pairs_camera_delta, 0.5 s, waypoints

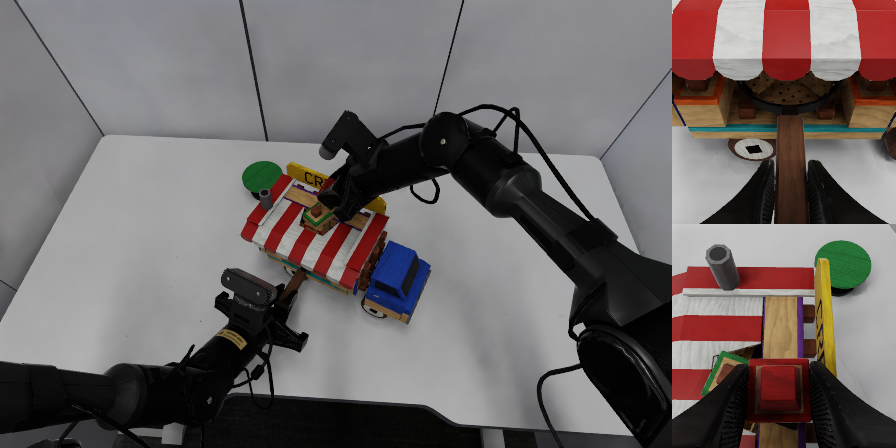R -7 -53 609, -63 16 76, 44 -74 52, 31. L -79 111 631, 40 -36 85, 89 37 -26, 17. Camera 695, 0 -56 -83

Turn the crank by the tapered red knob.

R: position x=+7 y=+4 z=-3 rotation rx=+0.5 ry=-0.2 rz=+0.2 grip=-31 | L: position x=+0 y=+0 z=+1 rotation rx=+0.1 ry=+0.1 rz=+0.8 grip=-17
